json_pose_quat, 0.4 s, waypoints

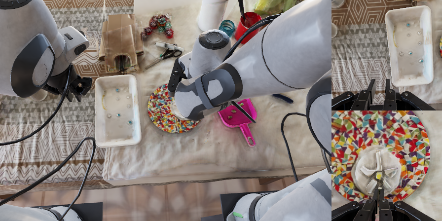R 375 -146 48, 0 0 -100, 95 -32 0, 5. L 346 221 206, 0 1 -100, -5 -100 0, 21. Camera -3 -2 863, 41 -5 -91, -6 -100 2
{"right": {"position": [0.375, -0.146, 0.048], "rotation": [0.002, 0.812, 0.583, 0.000], "gripper": 0.005}, "left": {"position": [0.346, 0.221, 0.206], "rotation": [0.002, -1.000, 0.027, 0.001], "gripper": 0.021}}

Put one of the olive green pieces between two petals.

{"right": {"position": [0.372, -0.149, 0.048], "rotation": [0.001, 0.812, 0.583, -0.002], "gripper": 0.000}, "left": {"rotation": [0.003, -1.000, 0.028, 0.001]}}
